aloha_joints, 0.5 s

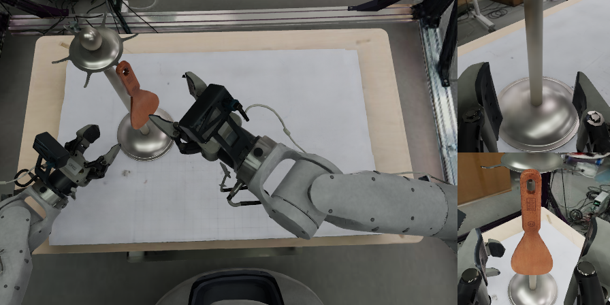R joints -22 -61 14 -117 -23 32 18, 439 137 387, 62 79 0, 79 -62 0, 59. L joints 96 -45 -79 -82 59 -38 25, 470 307 141, 74 -67 0, -67 -74 0, 59. Camera 192 54 906, 30 -1 -95, -3 -100 0
[1.683, -0.780, -1.387, -1.432, 1.032, -0.667, 0.444, 0.47, -0.377, -1.066, 0.243, -2.048, -0.406, 0.555, 0.312, 0.47]

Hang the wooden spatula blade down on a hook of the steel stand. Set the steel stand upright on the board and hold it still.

done
